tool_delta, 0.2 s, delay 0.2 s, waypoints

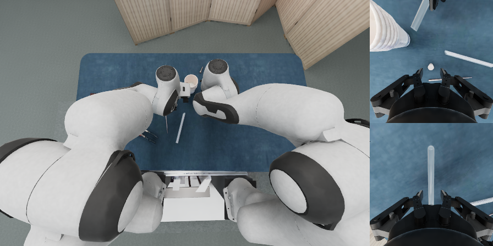R 109 801 294, -1 100 0, -48 0 -87, 50. L -71 792 266, 0 100 0, 2 0 -100, 50. Camera 857, -1 98 18, 100 1 0

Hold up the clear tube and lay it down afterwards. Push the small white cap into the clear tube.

R500500500500500500499 L502498504500500500499
